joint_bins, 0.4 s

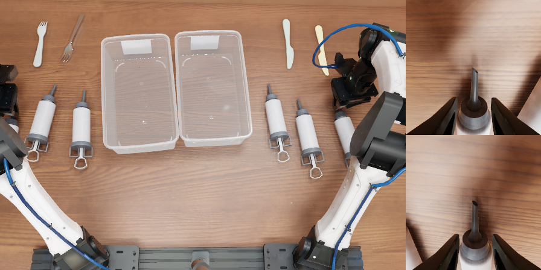R joints -16 134 112 -76 4 -27, 397 -386 45, -15 -2 -99, 16 -99 -1, 35. L joints 34 140 120 -76 -4 33, 368 506 40, -11 0 -99, 0 -100 0, 35. Camera 22 35 892, 32 -4 -95, -1 -100 4

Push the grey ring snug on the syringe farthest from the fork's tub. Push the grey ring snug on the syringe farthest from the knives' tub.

123 100 103 144 117 123 155 133 101 105 141 140 133 160
